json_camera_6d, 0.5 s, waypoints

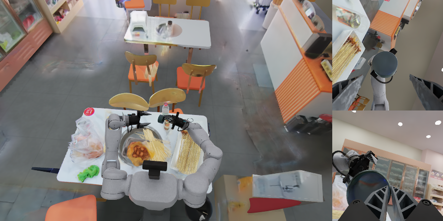R -9 42 1286, -90 -41 -13, 35 -87 35, 3. L -116 65 1254, 95 -4 32, 13 -86 -50, 75. Camera 1407, 3 -57 -82
{"right": {"position": [-0.009, 0.042, 1.286], "rotation": [0.260, -0.266, -0.928, 0.346, -0.872, 0.346], "gripper": 0.003}, "left": {"position": [-0.116, 0.065, 1.254], "rotation": [-0.293, -0.515, 0.806, 0.131, -0.856, -0.500], "gripper": 0.075}}

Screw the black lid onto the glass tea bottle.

{"right": {"position": [-0.021, 0.039, 1.282], "rotation": [0.303, -0.226, -0.926, 0.322, -0.890, 0.322], "gripper": 0.000}, "left": {"position": [-0.115, 0.065, 1.253], "rotation": [-0.292, -0.512, 0.808, 0.126, -0.858, -0.498], "gripper": 0.075}}
